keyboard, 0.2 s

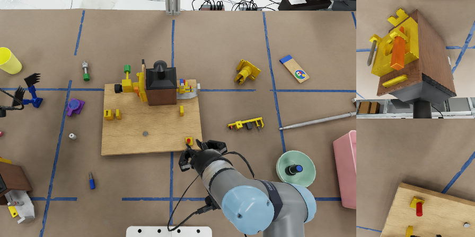R 51 661 158, -25 79 56, -92 -1 -40, 30. L -530 618 70, -3 59 -81, 100 0 -4, 44. Camera 796, 1 94 35, 100 -1 0

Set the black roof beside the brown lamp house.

L> a1 f3 s5 x1
